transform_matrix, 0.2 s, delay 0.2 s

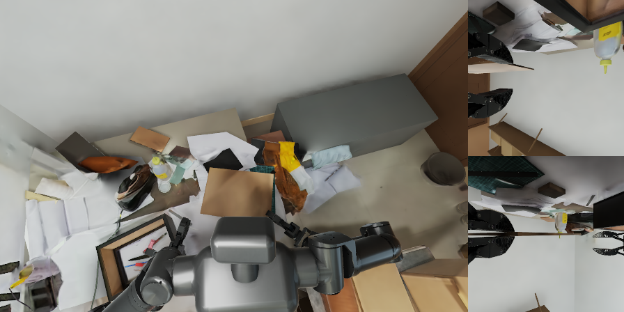R 226 -153 215, 65 76 -5, 1 5 100, 6. L 217 249 232, 94 -35 0, 0 0 100, 46. Camera 28 21 1394, 41 -2 -91, -6 -100 -1
right matrix: -0.759 0.015 0.651 0.226 0.651 0.052 0.757 -0.153 -0.023 0.999 -0.049 0.215; gripper: 0.006
left matrix: 0.345 -0.001 0.938 0.217 0.938 0.004 -0.345 0.249 -0.003 1.000 0.002 0.232; gripper: 0.046

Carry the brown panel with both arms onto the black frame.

right matrix: -0.639 0.016 0.769 0.222 0.770 0.010 0.639 -0.128 0.002 1.000 -0.018 0.221; gripper: 0.000
left matrix: 0.346 -0.002 0.938 0.230 0.938 0.008 -0.345 0.201 -0.007 1.000 0.005 0.230
